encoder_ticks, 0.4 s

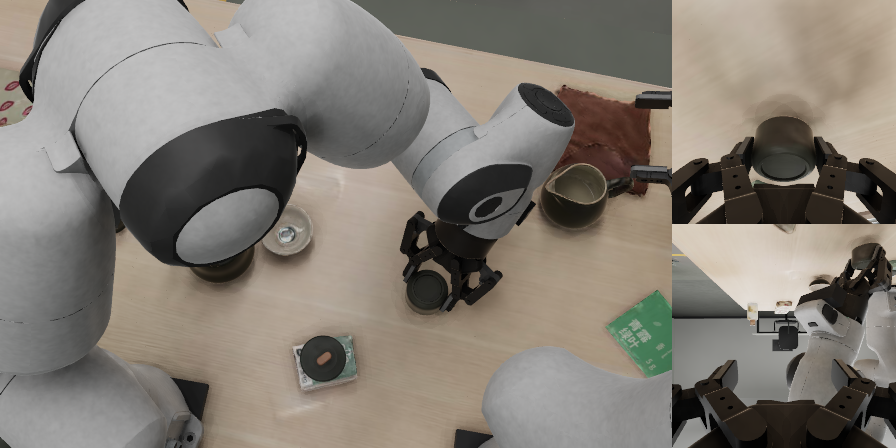R joints -45 13 7 -130 50 83 -16, 399 -305 235, 2 96 -27, -100 2 0, 85. L joints -29 25 -22 -129 -1 127 -64, 235 -105 41, -40 22 -89, -51 -86 2, 52. Camera -57 -27 1050, 33 6 -94, 17 -99 0
1542,2195,2126,567,2617,2996,1871,85,1721,2327,1792,576,2031,3494,1316,52

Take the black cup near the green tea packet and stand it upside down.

1542,2194,2126,565,2613,2999,1871,85,1709,2360,1806,593,2052,3504,1298,12
